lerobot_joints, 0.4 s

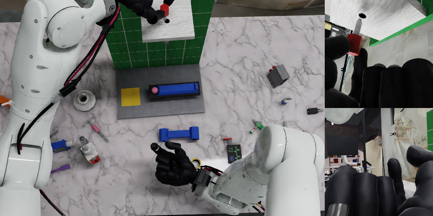R joints -12 -79 -79 -95 -168 -15 81, 342 -24 198, 74 27 62, 9 -95 31, 19, tips -12 -144 194, -2 -162 187, -30 -137 94, -13 -136 82, 2 -128 80. L joints 24 -79 -62 -71 32 -14 -53, 583 -38 483, -28 -57 -77, 90 -44 1, 16, tips -27 155 182, -18 167 177, -29 139 85, -18 136 76, 1 130 70. Camera 165 -24 1124, 29 0 -96, -2 -100 0
{"right_j1.pos": -11.6, "right_j2.pos": -78.6, "right_j3.pos": -79.2, "right_j4.pos": -95.1, "right_j5.pos": -168.3, "right_j6.pos": -14.7, "right_j7.pos": 81.2, "right_grip.pos": 20, "right_thumb_x.pos": -11.9, "right_thumb_y.pos": -143.7, "right_thumb_z.pos": 194.2, "right_index_x.pos": -2.1, "right_index_y.pos": -162.0, "right_index_z.pos": 186.7, "right_middle_x.pos": -29.7, "right_middle_y.pos": -137.5, "right_middle_z.pos": 94.5, "right_ring_x.pos": -13.3, "right_ring_y.pos": -136.2, "right_ring_z.pos": 82.5, "right_little_x.pos": 1.9, "right_little_y.pos": -128.4, "right_little_z.pos": 80.1, "left_j1.pos": 23.7, "left_j2.pos": -79.3, "left_j3.pos": -62.0, "left_j4.pos": -71.2, "left_j5.pos": 31.6, "left_j6.pos": -14.1, "left_j7.pos": -52.9, "left_grip.pos": 16, "left_thumb_x.pos": -27.2, "left_thumb_y.pos": 154.9, "left_thumb_z.pos": 182.3, "left_index_x.pos": -18.2, "left_index_y.pos": 166.7, "left_index_z.pos": 177.1, "left_middle_x.pos": -28.9, "left_middle_y.pos": 138.8, "left_middle_z.pos": 85.5, "left_ring_x.pos": -17.9, "left_ring_y.pos": 135.7, "left_ring_z.pos": 75.6, "left_little_x.pos": 1.0, "left_little_y.pos": 130.2, "left_little_z.pos": 69.6}

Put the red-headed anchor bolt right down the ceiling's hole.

{"right_j1.pos": -11.6, "right_j2.pos": -78.6, "right_j3.pos": -79.2, "right_j4.pos": -95.1, "right_j5.pos": -168.3, "right_j6.pos": -14.7, "right_j7.pos": 81.2, "right_grip.pos": 24, "right_thumb_x.pos": -11.3, "right_thumb_y.pos": -144.2, "right_thumb_z.pos": 193.8, "right_index_x.pos": -1.8, "right_index_y.pos": -161.3, "right_index_z.pos": 186.2, "right_middle_x.pos": -29.7, "right_middle_y.pos": -137.5, "right_middle_z.pos": 94.5, "right_ring_x.pos": -13.3, "right_ring_y.pos": -136.2, "right_ring_z.pos": 82.5, "right_little_x.pos": 1.9, "right_little_y.pos": -128.4, "right_little_z.pos": 80.1, "left_j1.pos": 23.6, "left_j2.pos": -80.0, "left_j3.pos": -61.5, "left_j4.pos": -69.1, "left_j5.pos": 32.0, "left_j6.pos": -14.9, "left_j7.pos": -52.0, "left_grip.pos": 0, "left_thumb_x.pos": -27.4, "left_thumb_y.pos": 154.8, "left_thumb_z.pos": 182.4, "left_index_x.pos": -18.2, "left_index_y.pos": 166.8, "left_index_z.pos": 177.2, "left_middle_x.pos": -28.9, "left_middle_y.pos": 138.8, "left_middle_z.pos": 85.5, "left_ring_x.pos": -17.9, "left_ring_y.pos": 135.7, "left_ring_z.pos": 75.6, "left_little_x.pos": 0.9, "left_little_y.pos": 130.2, "left_little_z.pos": 69.6}
